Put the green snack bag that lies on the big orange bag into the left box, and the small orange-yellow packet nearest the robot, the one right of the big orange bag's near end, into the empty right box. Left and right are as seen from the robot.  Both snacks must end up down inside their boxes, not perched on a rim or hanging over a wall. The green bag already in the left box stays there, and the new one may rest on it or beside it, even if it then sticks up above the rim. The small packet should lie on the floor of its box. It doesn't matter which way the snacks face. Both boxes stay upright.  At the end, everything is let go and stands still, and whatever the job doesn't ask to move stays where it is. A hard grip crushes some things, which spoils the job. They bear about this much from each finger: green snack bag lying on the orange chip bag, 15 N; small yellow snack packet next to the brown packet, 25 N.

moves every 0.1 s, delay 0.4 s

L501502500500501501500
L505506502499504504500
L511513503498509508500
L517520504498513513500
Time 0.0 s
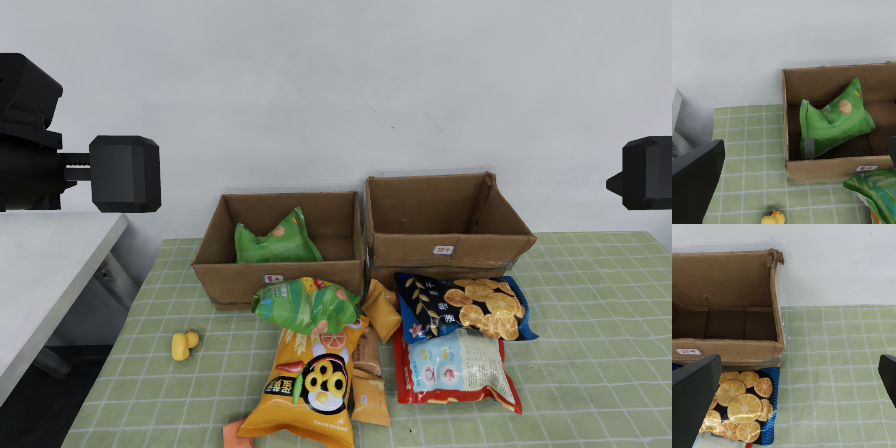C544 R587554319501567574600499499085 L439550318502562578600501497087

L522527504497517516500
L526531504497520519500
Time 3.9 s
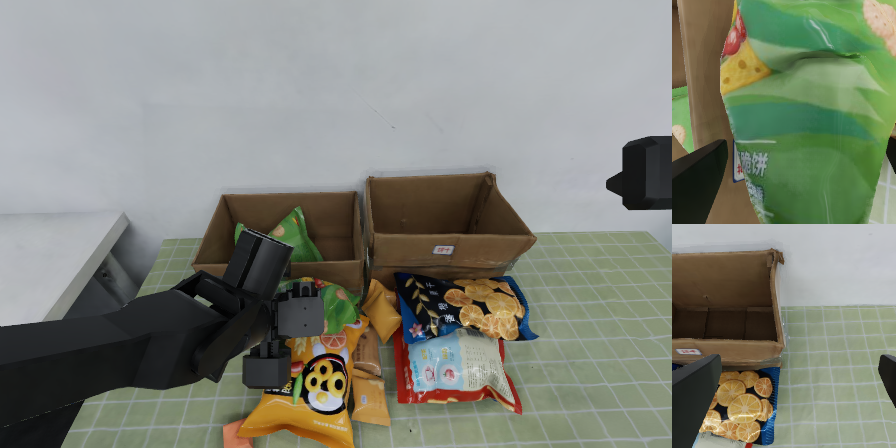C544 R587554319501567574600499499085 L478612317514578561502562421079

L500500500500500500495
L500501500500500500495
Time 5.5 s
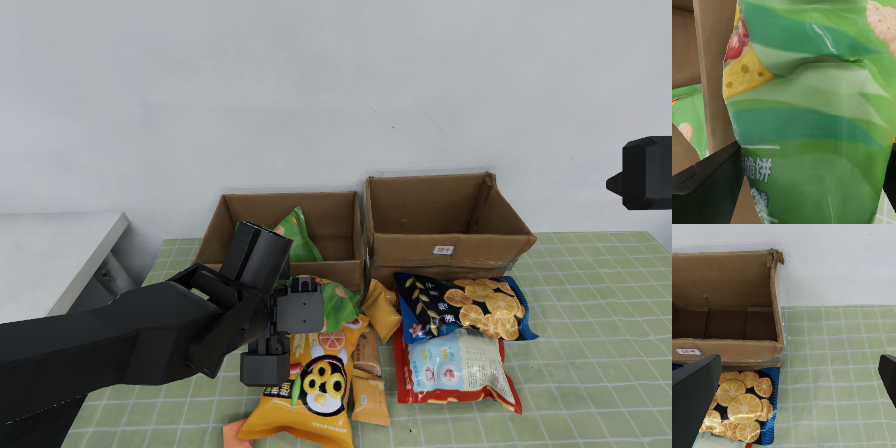C544 R587554319501567574600499499085 L477608317513579560502561420063

L500487499498499500500
L500485500497499500500
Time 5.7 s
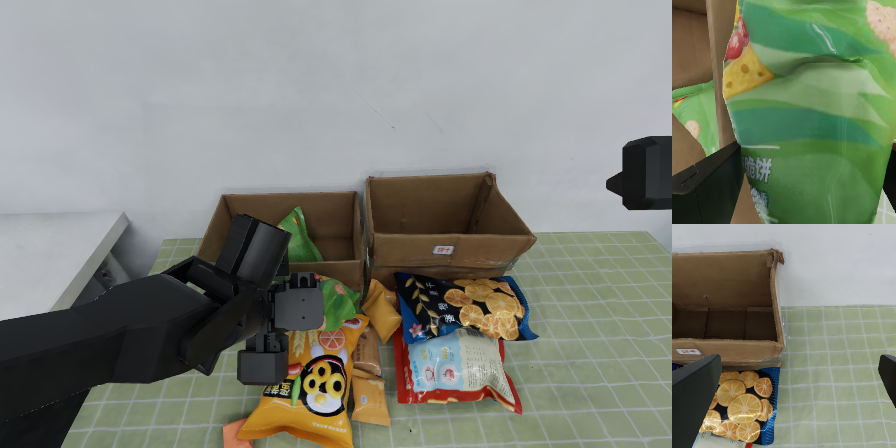C544 R587554319501567574600499499085 L477605316513579560502560420063

L500484500496499499500
L500484500496500499500
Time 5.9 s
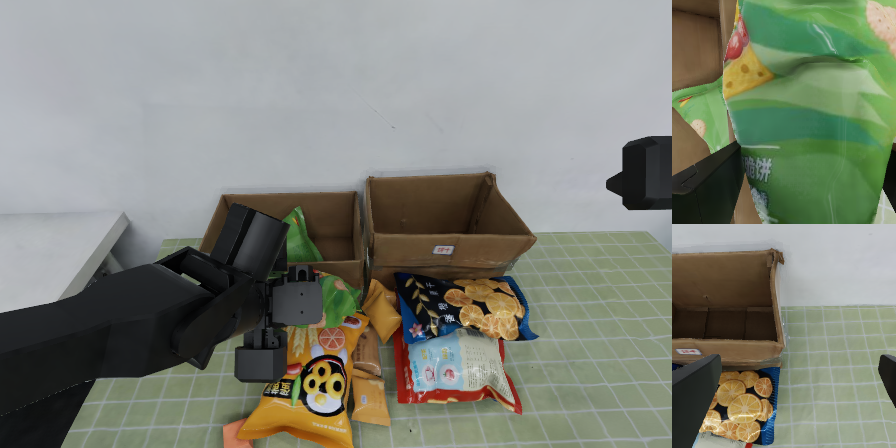C544 R587554319501567574600499499085 L478602315514579559502560420063

L500484500497500499500
L500485501497500499500
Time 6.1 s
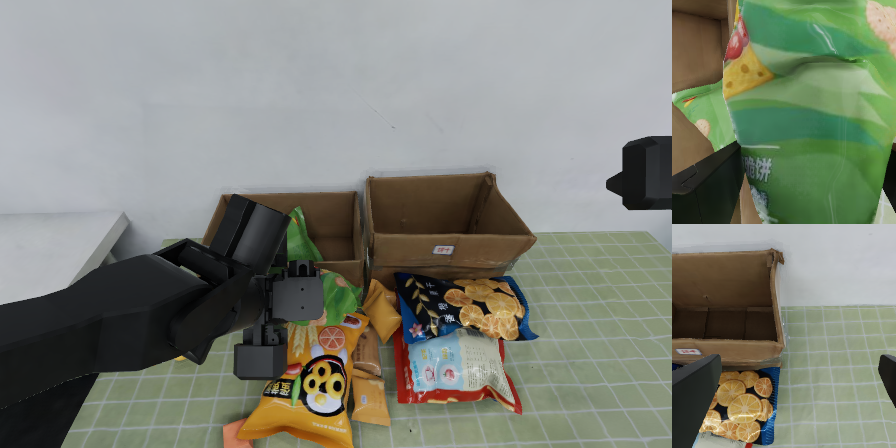C544 R587554319501567574600499499085 L477599315513581557502558418063

L501485500496500499500
L500487500497499499500
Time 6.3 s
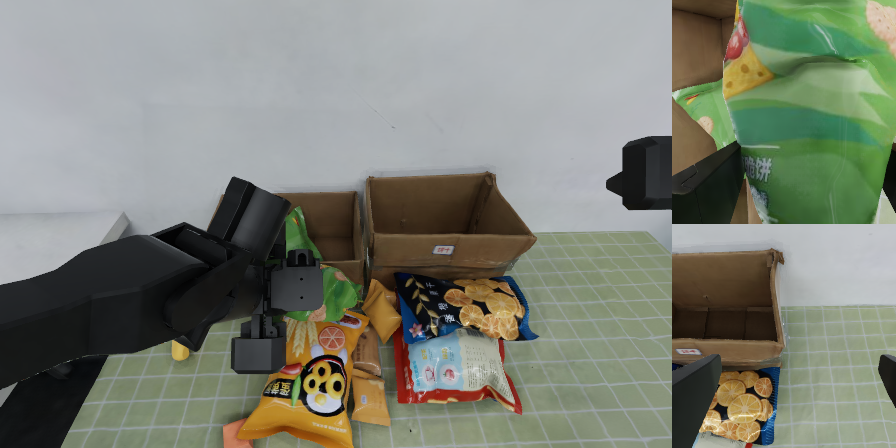C544 R587554319501567574600499499085 L478596316514582555503555417063

L500487500497499499500
L500486501496500499500
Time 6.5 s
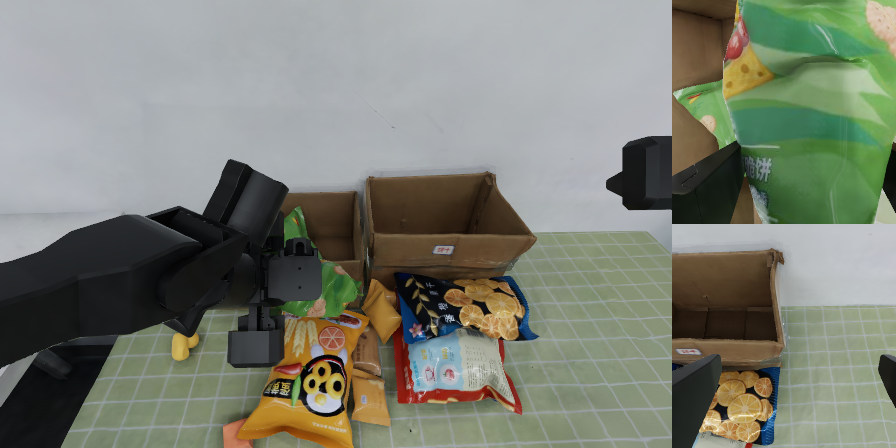C544 R587554319501567574600499499085 L478593316514583554503554416063

L501484501496500498500
L501491500
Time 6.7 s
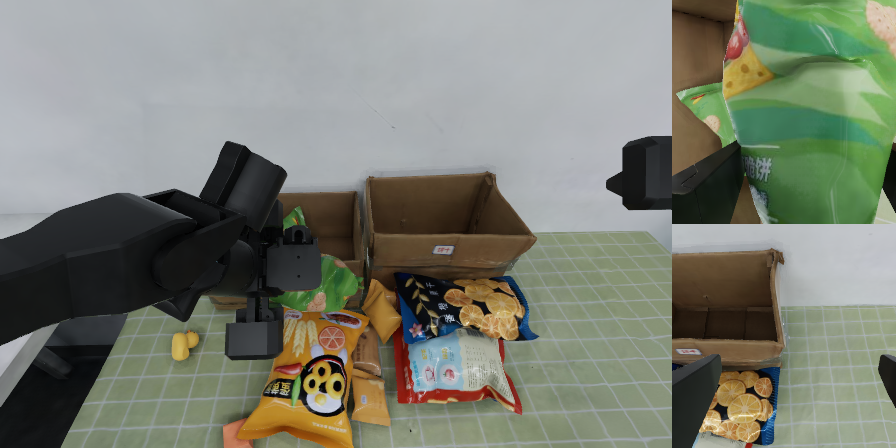C544 R587554319501567574600499499085 L478591316514585551504551414063

L500497500
hold
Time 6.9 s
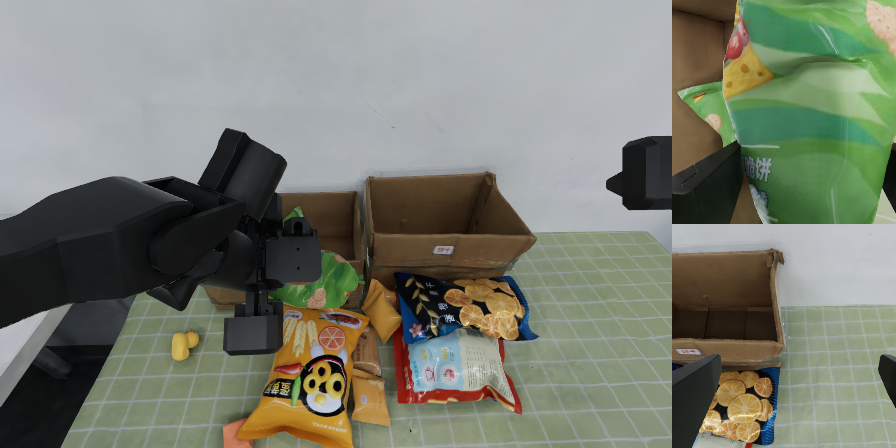C544 R587554319501567574600499499085 L478588316515586549505549413063

hold
hold
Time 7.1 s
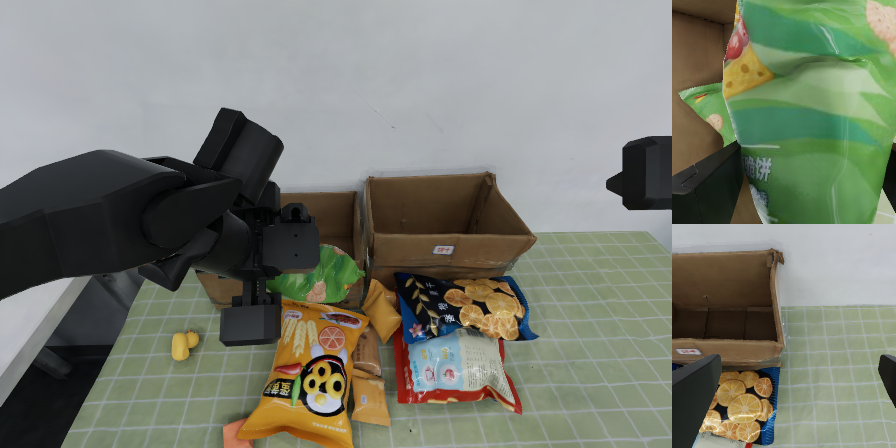C544 R587554319501567574600499499085 L478586316516587547505547412063

L501498502499499500500
L502496507498496498500
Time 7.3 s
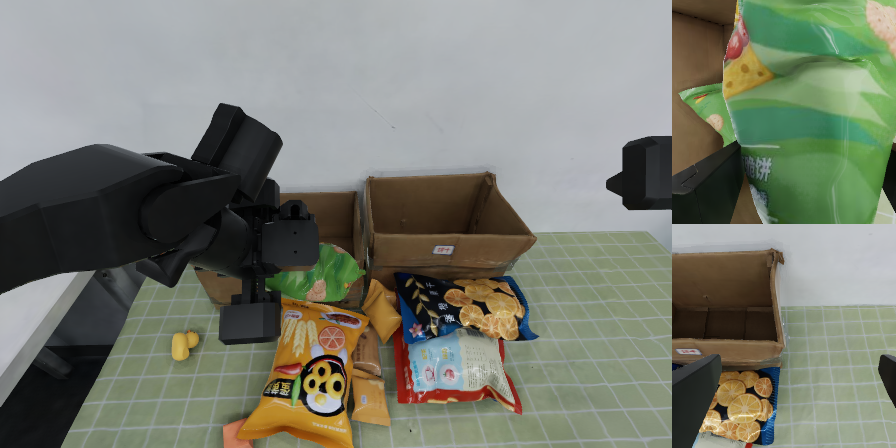C544 R587554319501567574600499499085 L478586316516587547505547412063

L505492513497493494500
L507490519496489492500
L508489525494486490500
L508488528493484488500
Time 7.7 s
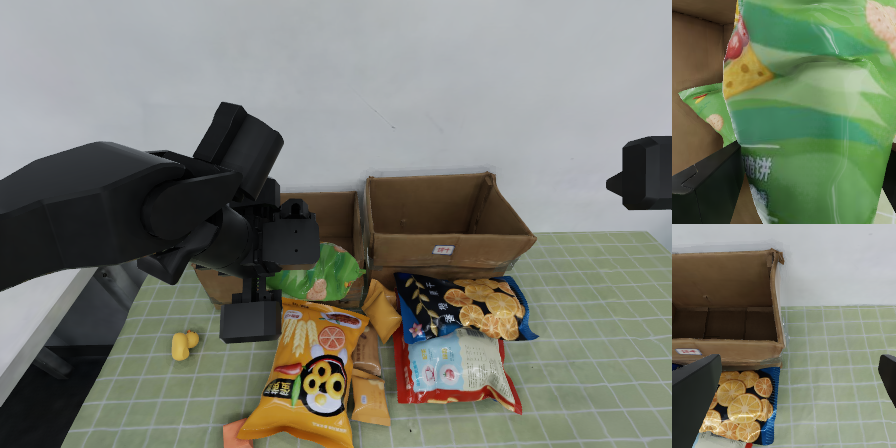C544 R587554319501567574600499499085 L478585317515587546507546411063

L508488530492482487500
L507490532492481487500
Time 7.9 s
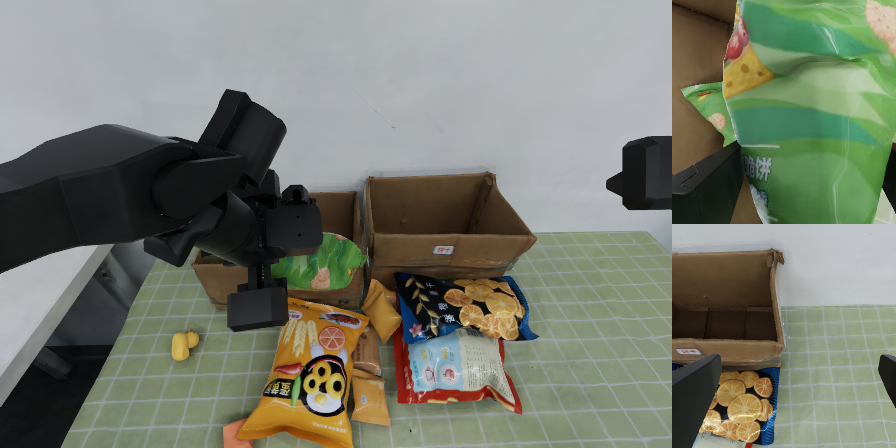C544 R587554319501567574600499499085 L479583321517588545516543411063

L506493532491480487500
L504495530491480486500
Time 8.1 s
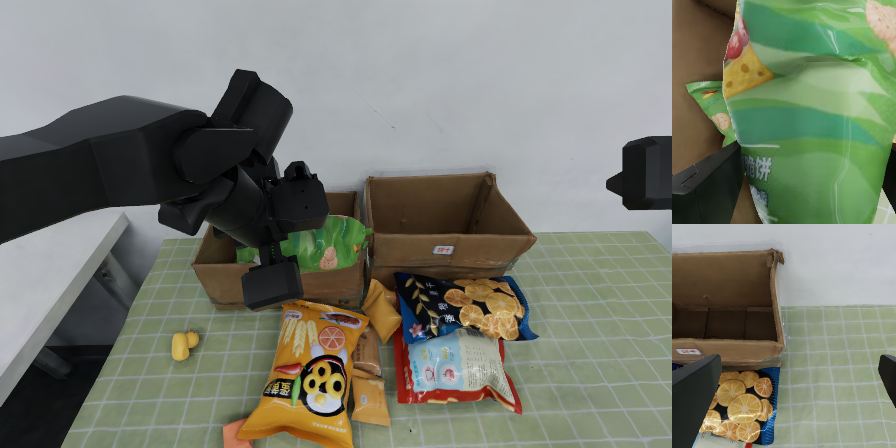C544 R587554319501567574600499499085 L481581327518589543530537412063

L503496528491481487500
L502499525492482488500
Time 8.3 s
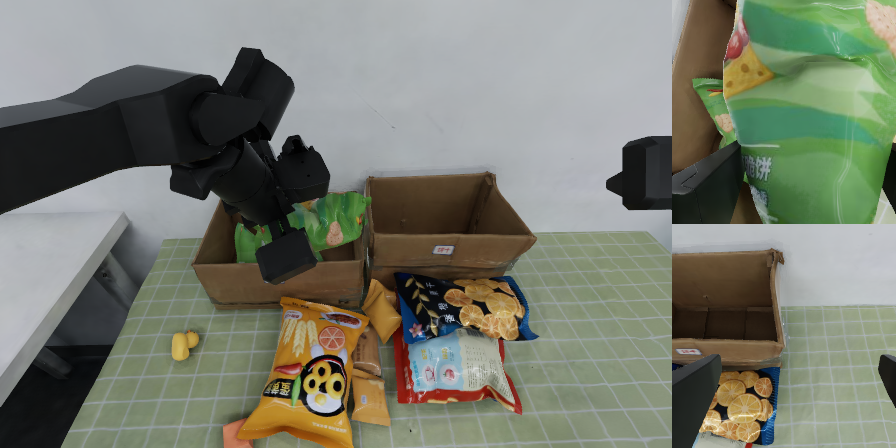C544 R587554319501567574600499499085 L483580333520589540544529415063

L501500521493484490500
L500501517494487492500
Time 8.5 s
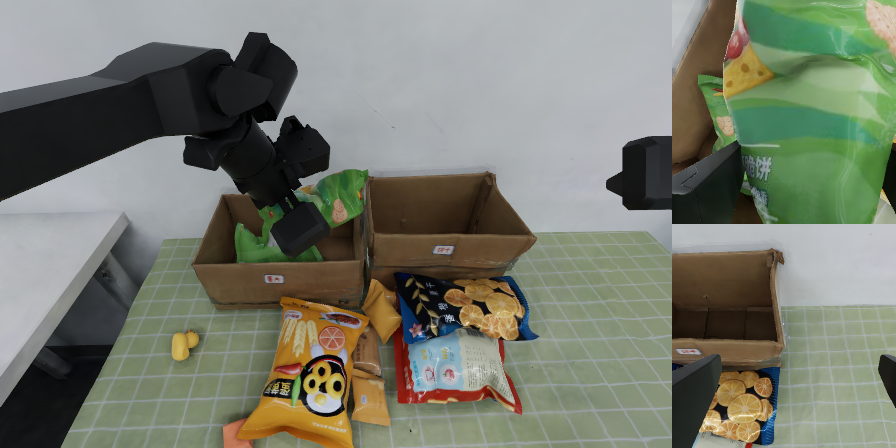C544 R587554319501567574600499499085 L484579338521590539555521419063

L500501512495490494500
L500501507497494496500
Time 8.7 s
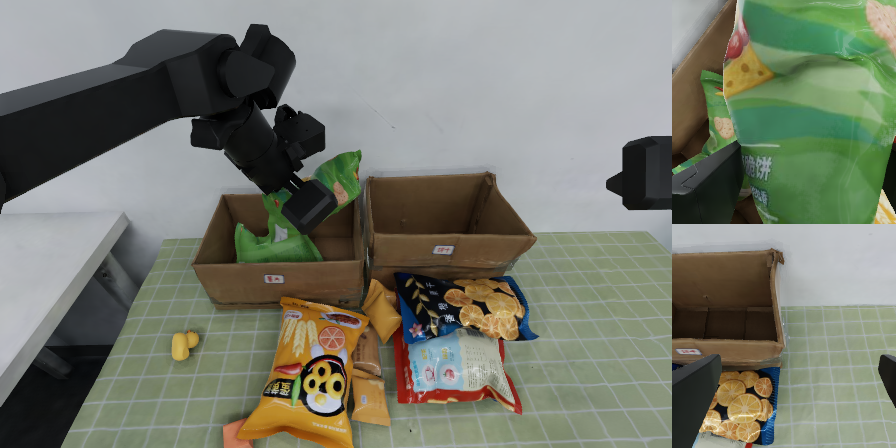C544 R587554319501567574600499499085 L484579345524590536570509429063

L500501503499498498500
hold
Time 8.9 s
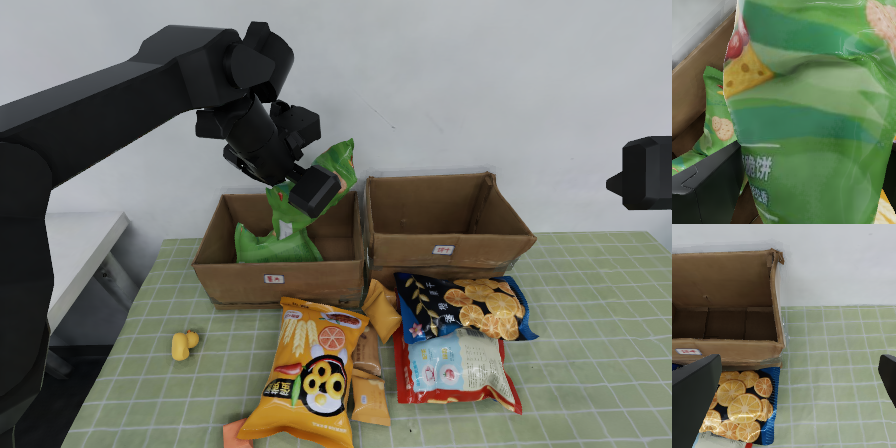C544 R587554319501567574600499499085 L484579348526590534577502437063

hold
hold
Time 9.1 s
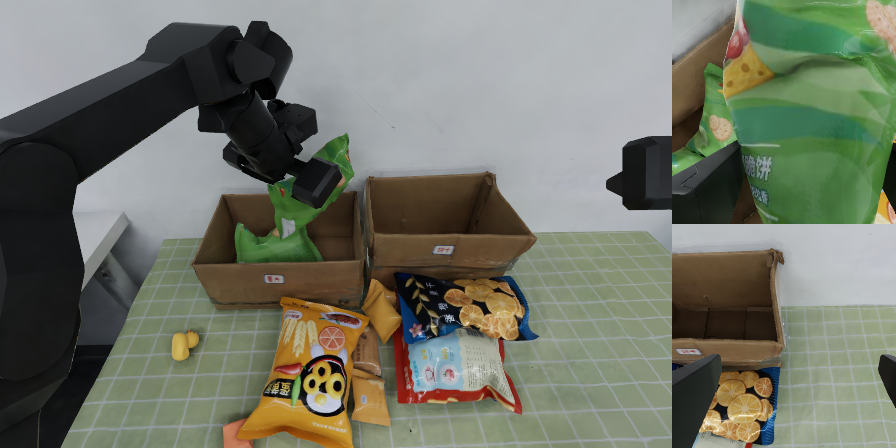C544 R587554319501567574600499499085 L484579350526590533580499441063

hold
L501510503498500499500
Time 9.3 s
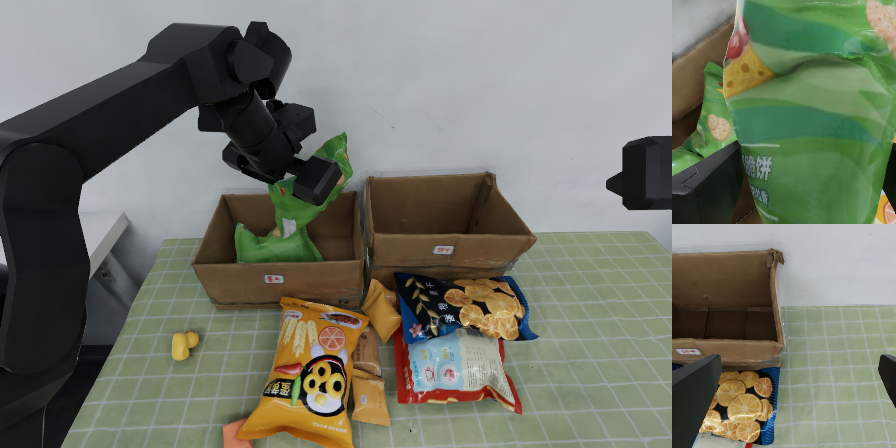C544 R587554319501567574600499499085 L484580350527590533580498440063

L502539510492501497500
L502572515486501495500
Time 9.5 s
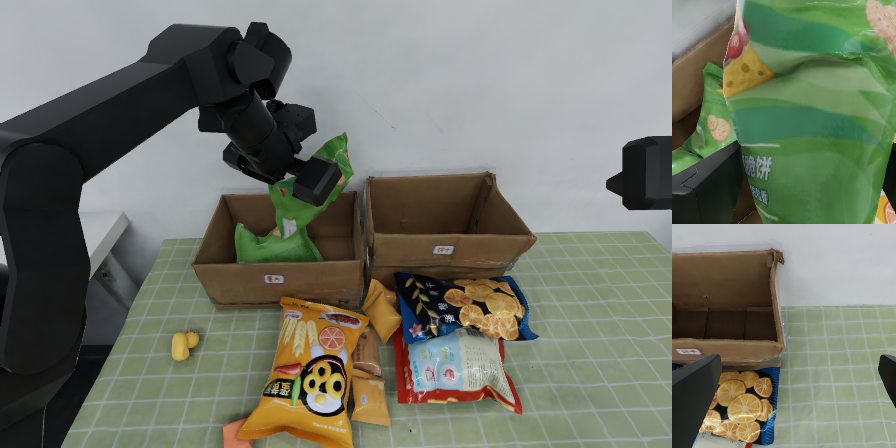C544 R587554319501567574600499499085 L484580350527590533580498440063

L501591513483501493500
L499586508484501493500
L499559503489500494500
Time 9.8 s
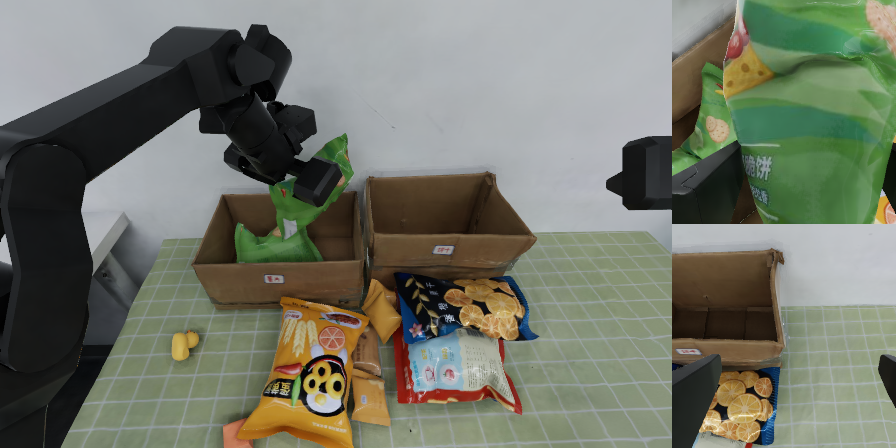C544 R587554319501567574600499499085 L485585352529591530580494440063

L500524501495500497500
L501503500
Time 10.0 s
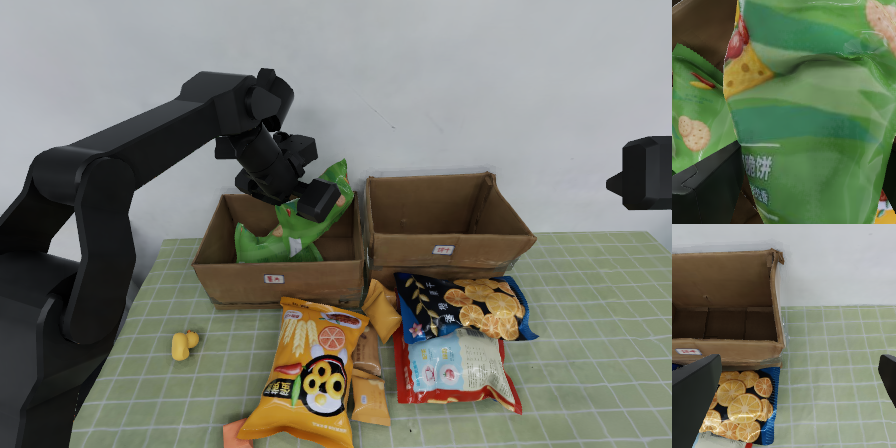C544 R587554319501567574600499499085 L485604354533593518580483442063

hold
hold
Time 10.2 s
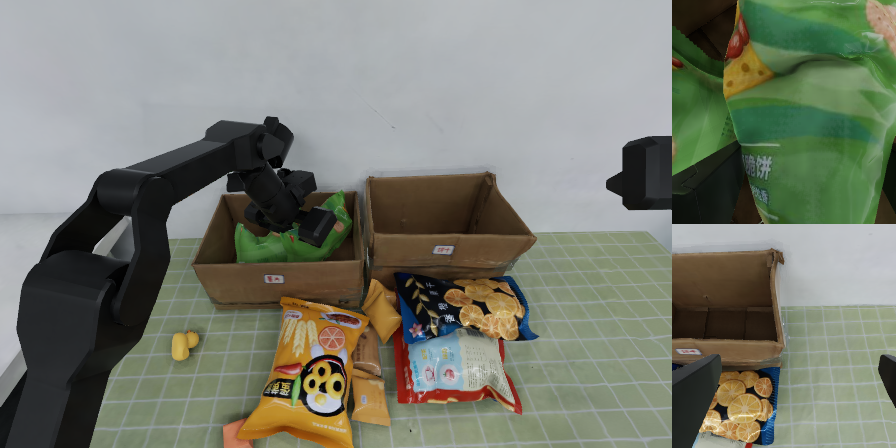C544 R587554319501567574600499499085 L484618354537593509579475444063

hold
hold
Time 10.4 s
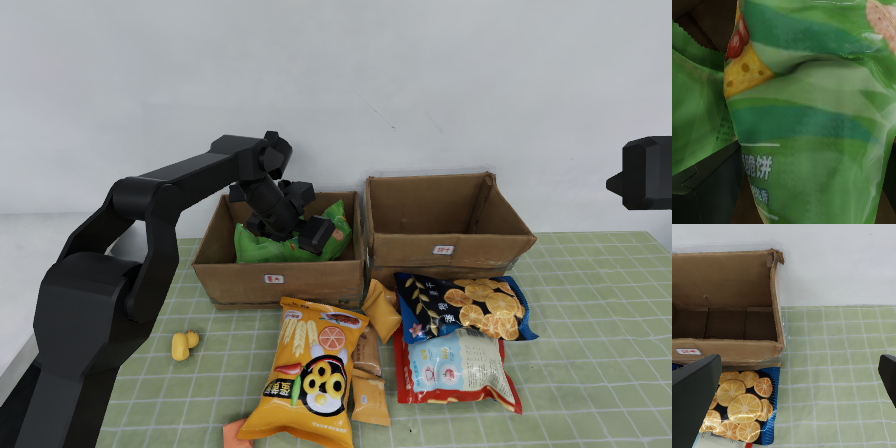C544 R587554319501567574600499499085 L484618354538592509578473444063

L500500500500500500523
L500500500500500500523
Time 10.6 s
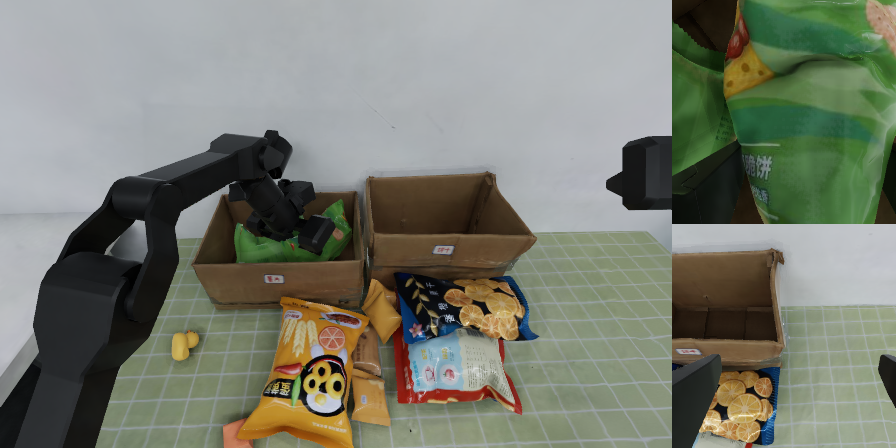C544 R587554319501567574600499499085 L484618354538592509578473444063

L500500500500500500513
hold
hold
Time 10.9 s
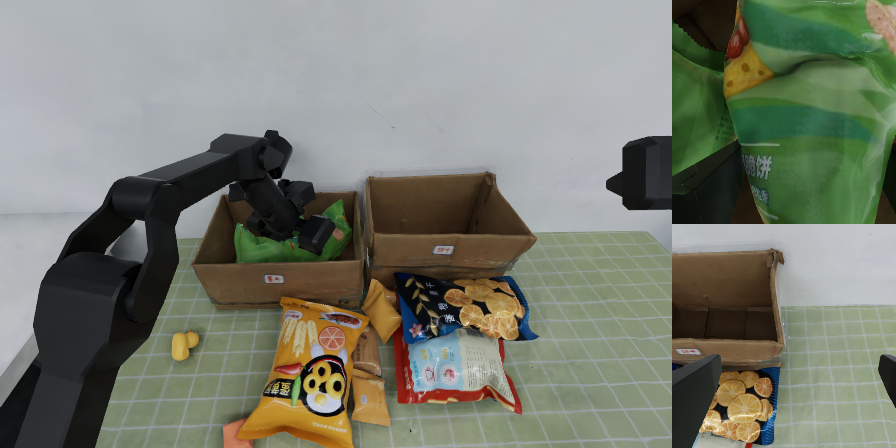C544 R587554319501567574600499499085 L484618354538592509578473444073

hold
hold
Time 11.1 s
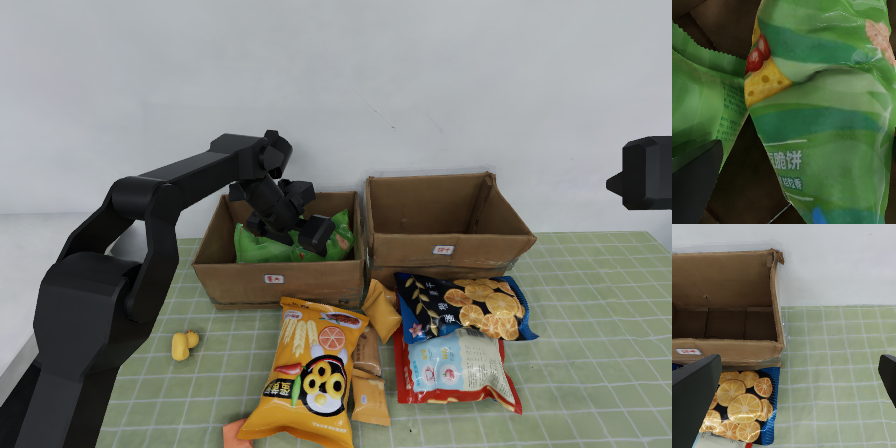C544 R587554319501567574600499499085 L484618354538592509578473444087

hold
hold
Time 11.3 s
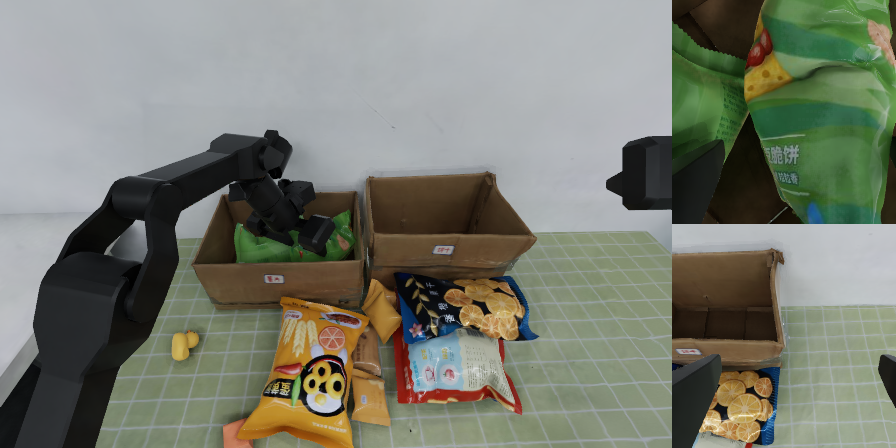C544 R587554319501567574600499499085 L484618354538592509578473444087

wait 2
L494490498501500502500
L479467491502500505500
L463441481502500508500
L455428471502501510500
L458434466501501510500
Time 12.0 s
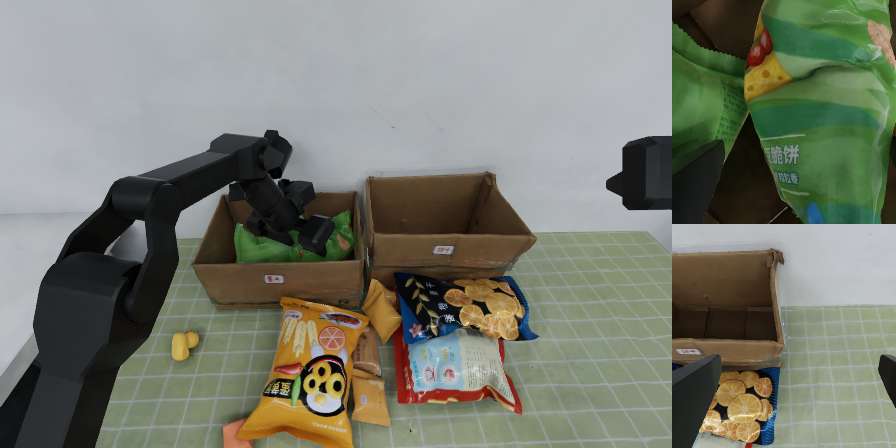C544 R587554319501567574600499499085 L484617354537592509578474444087

L471456474501501507500
L488482489
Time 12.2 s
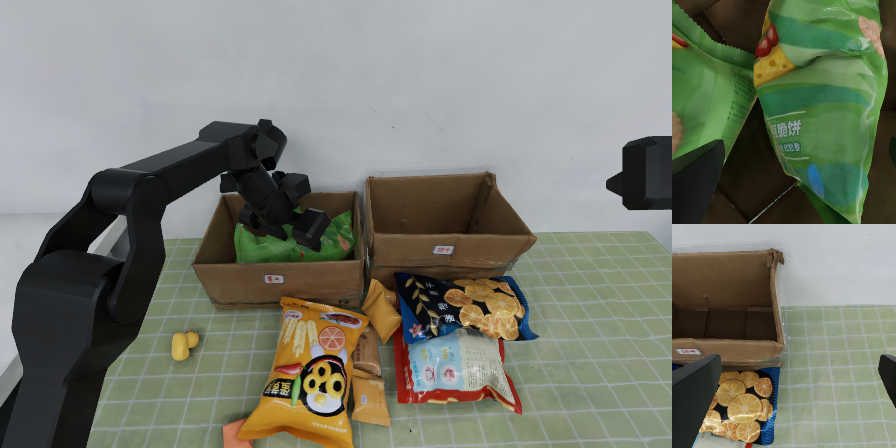C544 R587554319501567574600499499085 L477606351533594511579479443087

L498498498
hold
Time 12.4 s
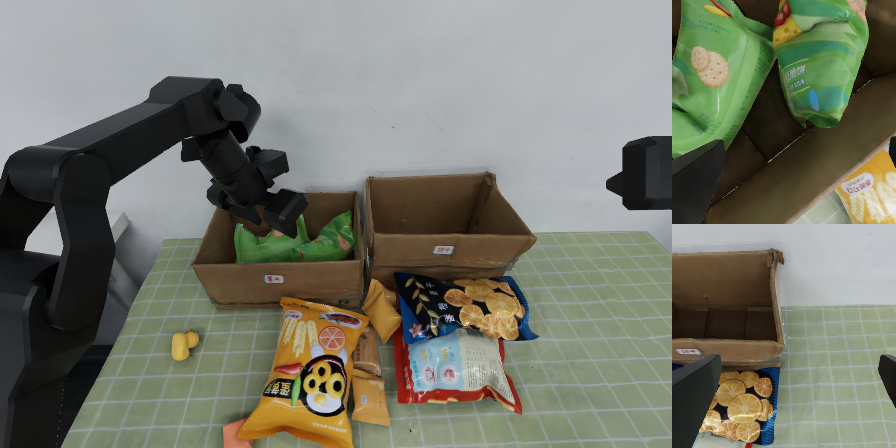C544 R587554319501567574600499499085 L468591344526596512580485442087

hold
hold
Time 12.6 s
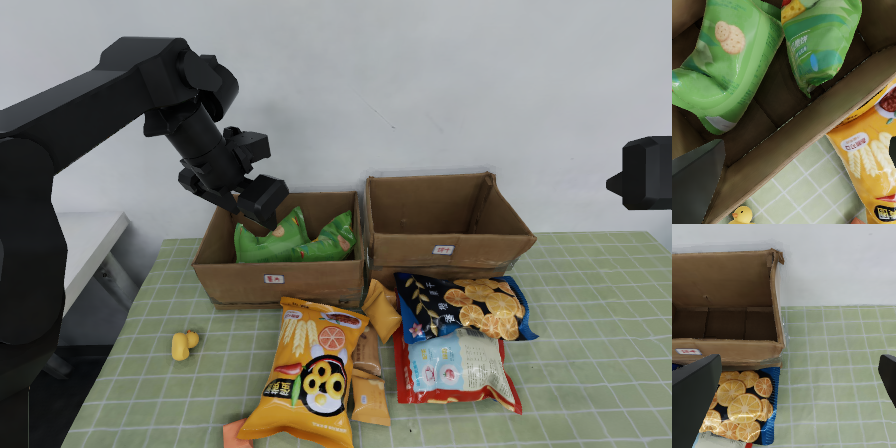C544 R587554319501567574600499499085 L465586342524596512580488441087

hold
R495504502499497499500
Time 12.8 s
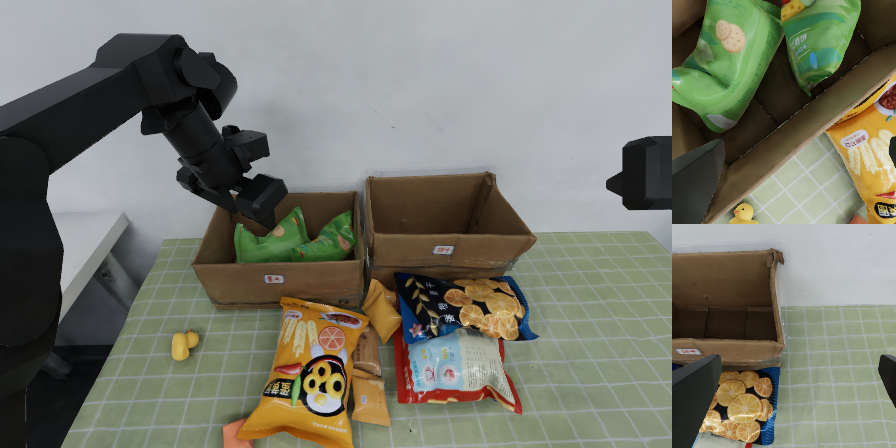C544 R587554319501567574600499499085 L465587342524596512580488441087

R479516507496490496500
R458533511492479492500
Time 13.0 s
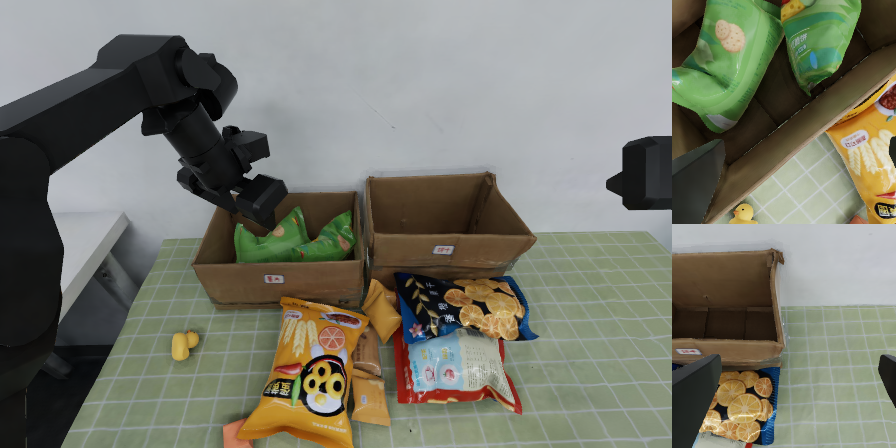C544 R587554319501567574600499499085 L465587342524596512580488441087

R438549511488470489500
R422562505486462486500
R411572492486456484500
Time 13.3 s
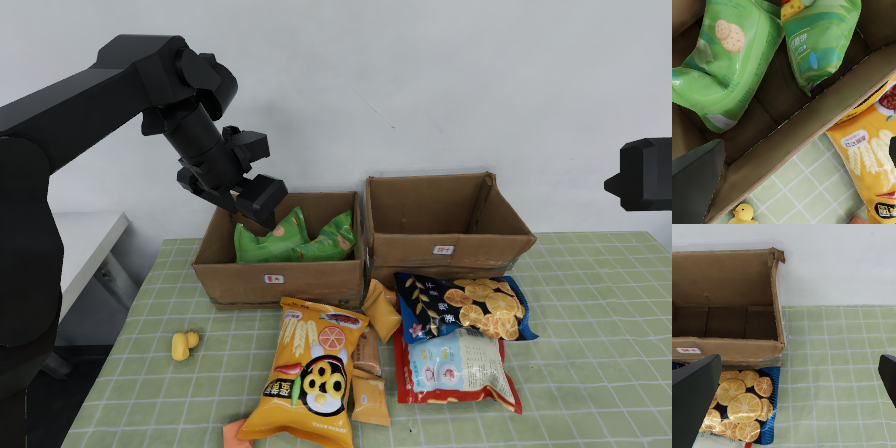C544 R584556320499569572600497504085 L465587342524596512580488441087

R408577477487452483500
R412578462488451483500
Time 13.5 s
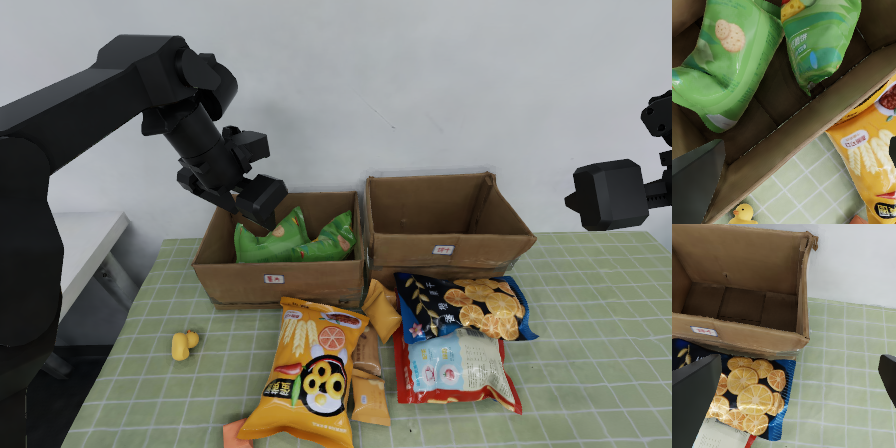C544 R572566322490575565596491525085 L465587342524596512580488441087

R421576450489452483500
R435569444491455485500
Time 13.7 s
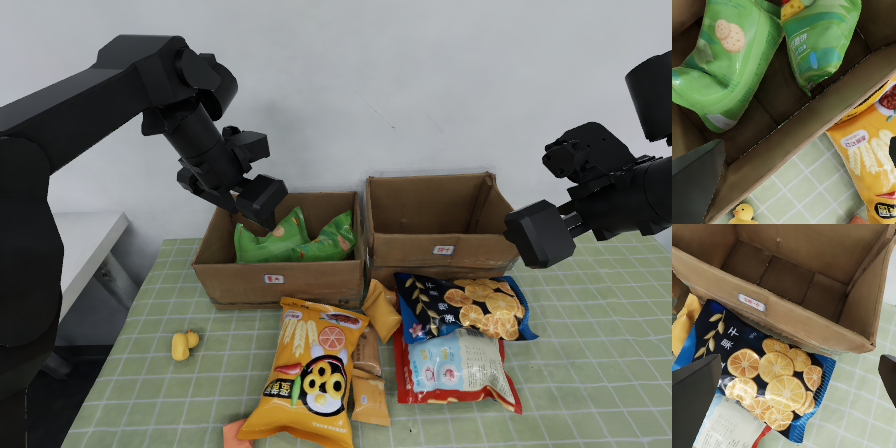C544 R555580322481583553583485554085 L465587342524596512580488441087

R452558446492462488500
R469544455494471491500
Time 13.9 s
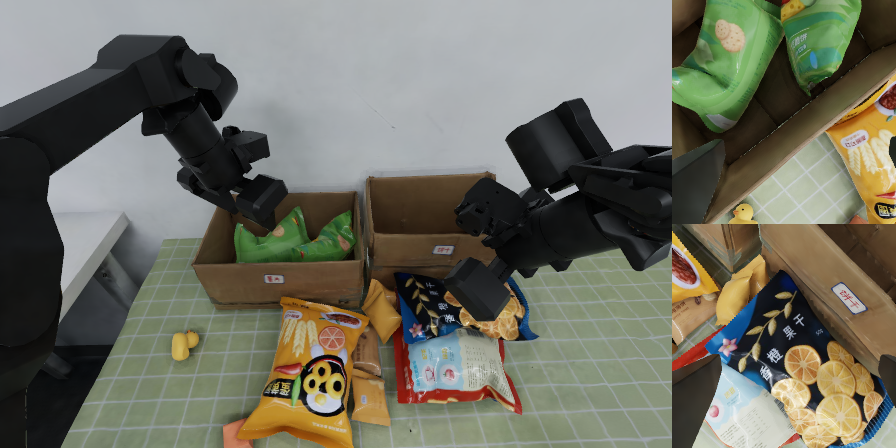C544 R536596314475589537558483580085 L465587342524596512580488441087

R483527471497483495500
R494511488499493498500
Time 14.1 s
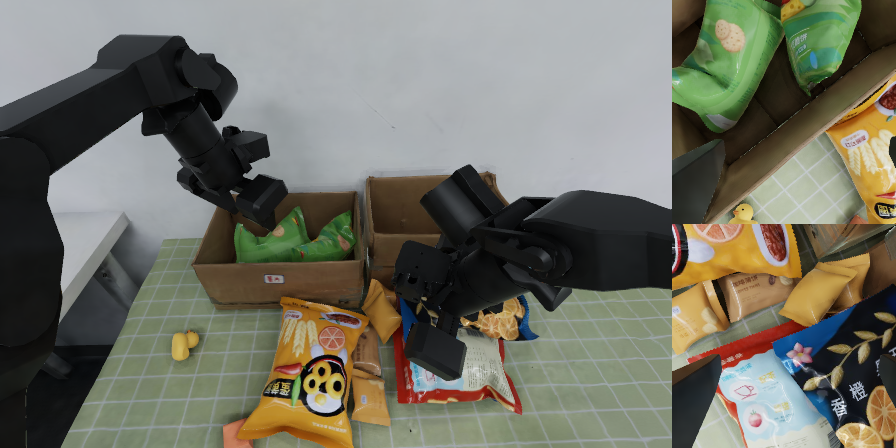C544 R523610303475594522527485595085 L465587342524596512580488441087

R499502499
hold
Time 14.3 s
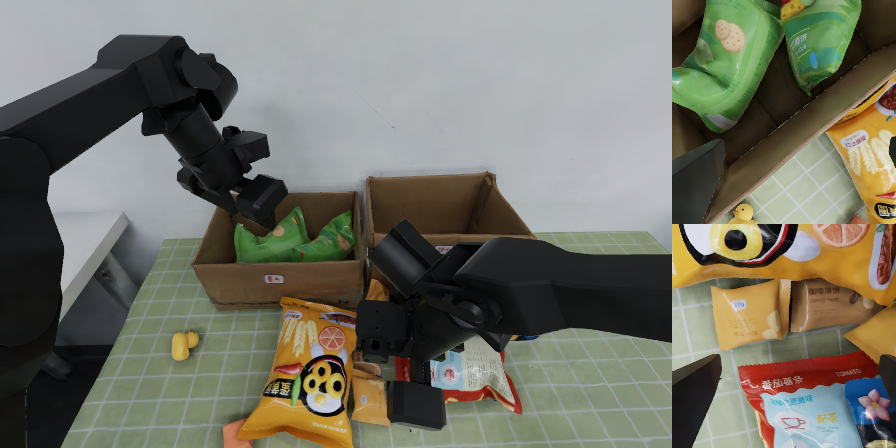C544 R516619293477597512504489599085 L465587342524596512580488441087

hold
hold
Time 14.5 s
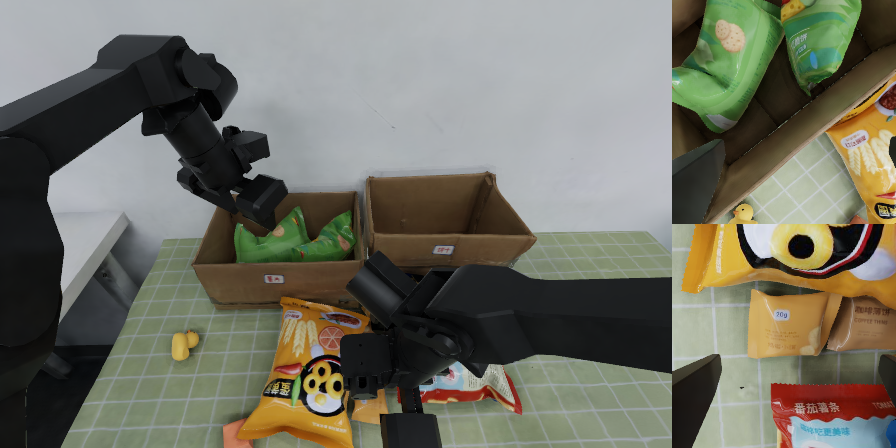C544 R514622290478597510498489599085 L465587342524596512580488441087

hold
hold
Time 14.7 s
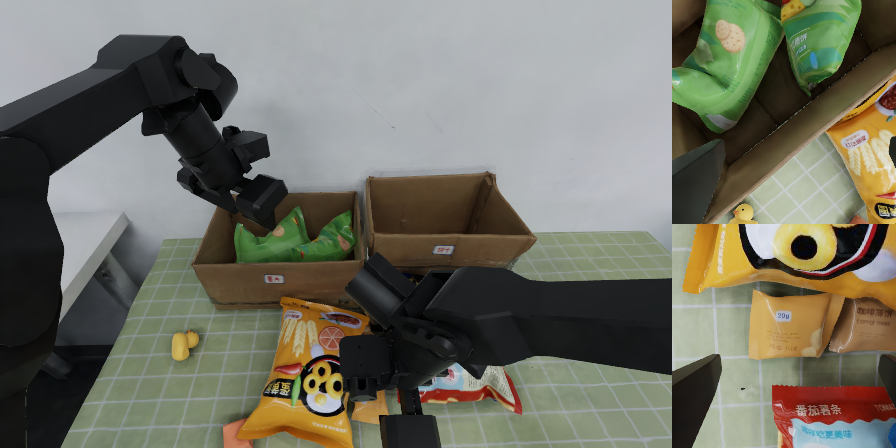C544 R514622291478597510498489599085 L465587342524596512580488441087

R498506500
R496511500500499500500
R495514500
R495514500500498500500
R495512501
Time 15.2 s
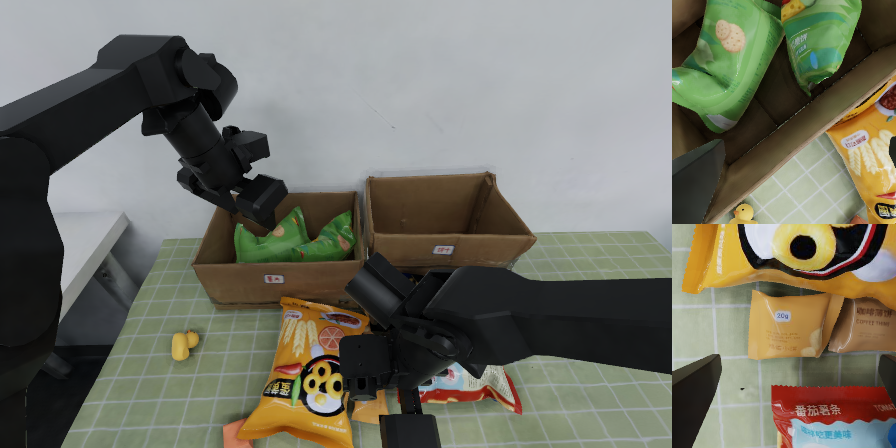C544 R514623291478597510498489599085 L465587342524596512580488441087

R496513501
R497514501
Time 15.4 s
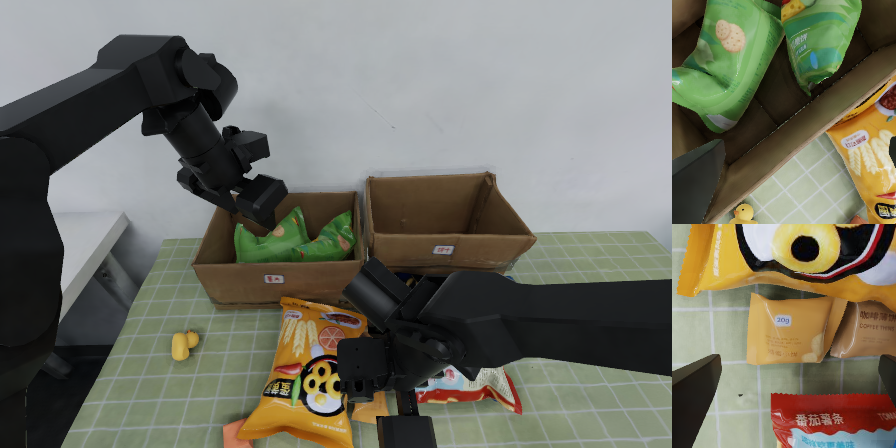C544 R513626291478597510498489599085 L465587342524596512580488441087

R496514501
R497515501
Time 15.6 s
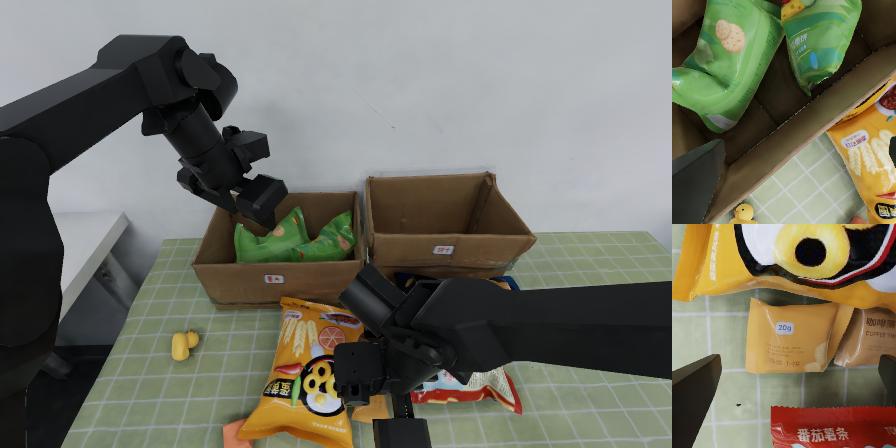C544 R512628291478597510496489599085 L465587342524596512580488441087

R497515501
R497515502
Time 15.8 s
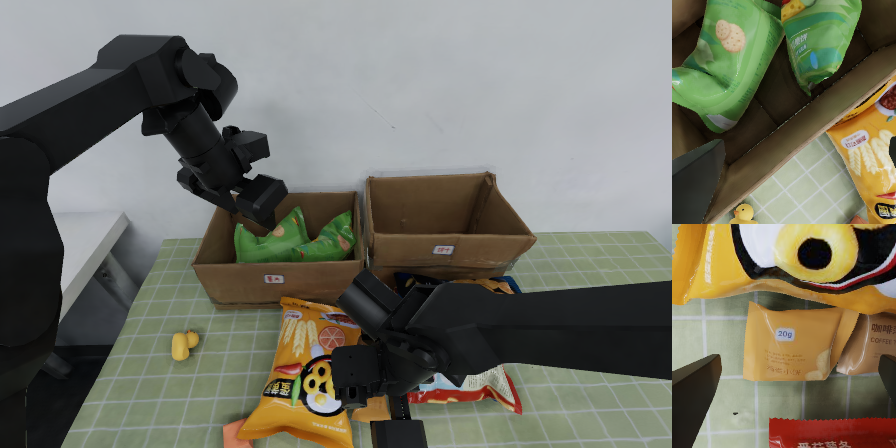C544 R511631291478597510496489599085 L465587342524596512580488441087

R498509501
R498505501
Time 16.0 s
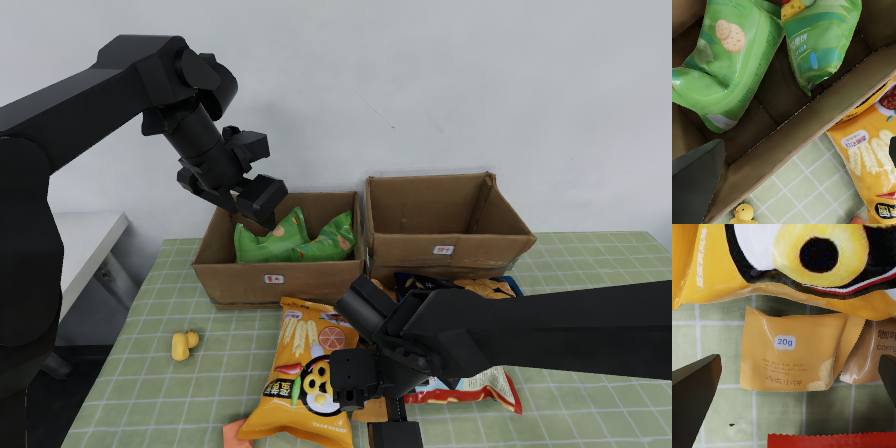C544 R511634291478597510496489599085 L465587342524596512580488441087

R499505501
R498507501
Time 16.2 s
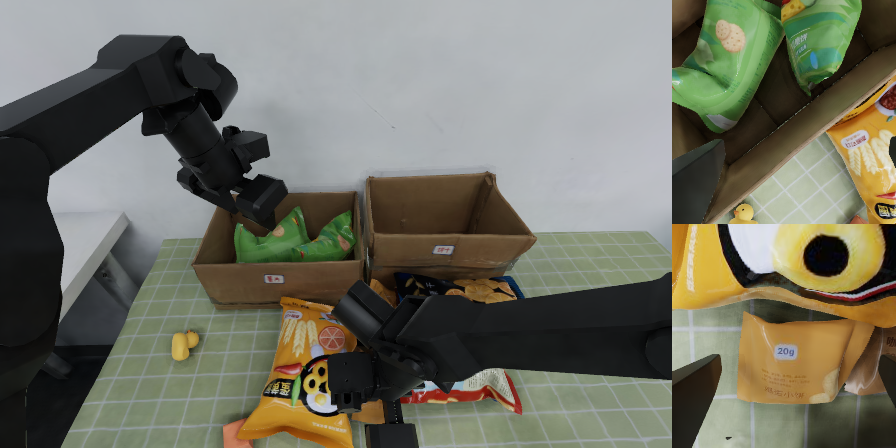C544 R510637292478597509496489599085 L465587342524596512580488441087

R498507501
R498504500
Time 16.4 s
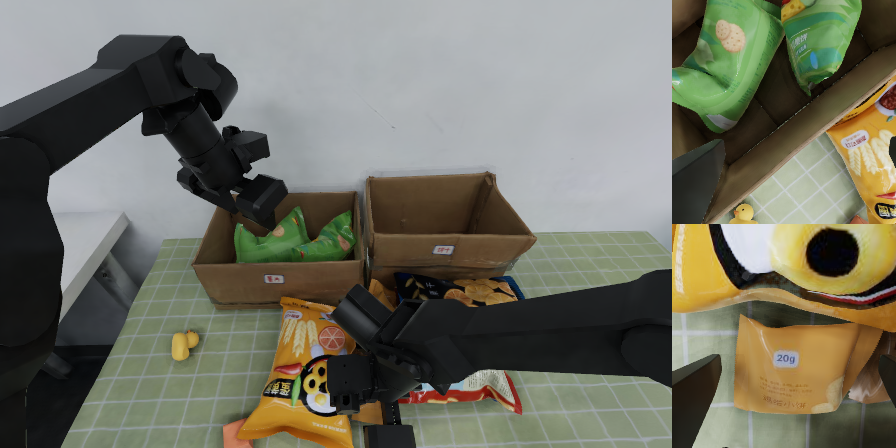C544 R510638292478597509496489599085 L465587342524596512580488441087

hold
R500501500500500500495
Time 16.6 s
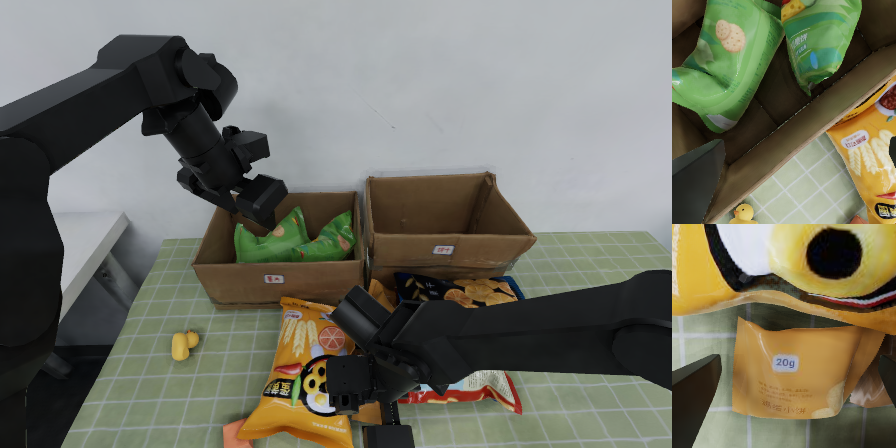C544 R510639292478597509496489599085 L465587342524596512580488441087

R500501500500500500495
R500501500500500500495
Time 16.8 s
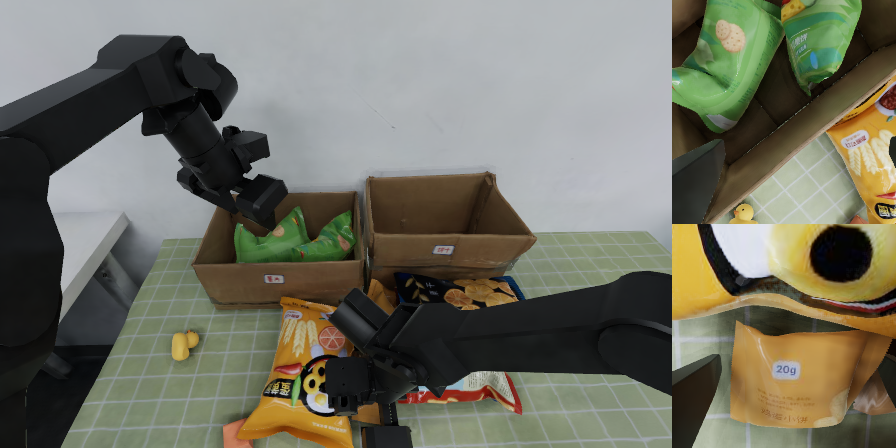C544 R509640292478597509496489599085 L465587342524596512580488441087

hold
R500500500500500500495
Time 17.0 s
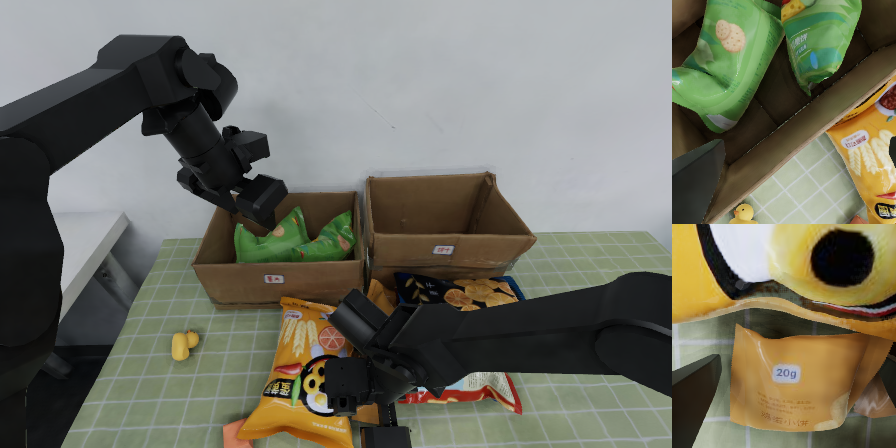C544 R509640292478597509496489599084 L465587342524596512580488441087

R500500500500500500495
R500501500500500500495
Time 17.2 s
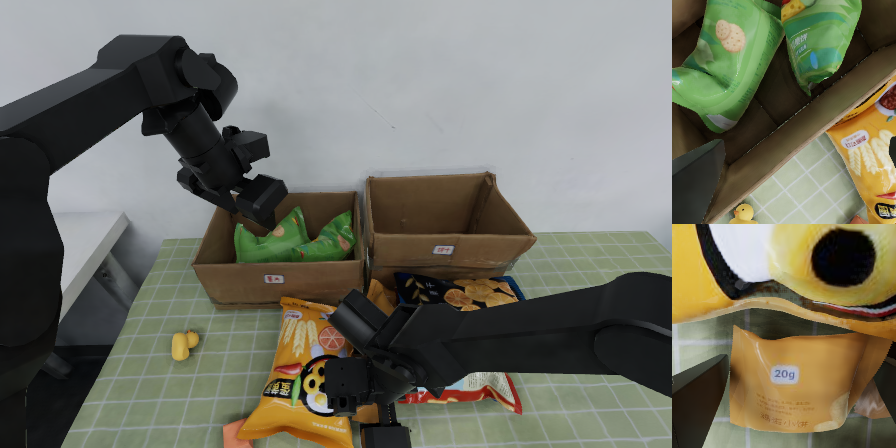C544 R509640292478597509496489599079 L465587342524596512580488441087

R500501500500500500495
R500500500500500500495
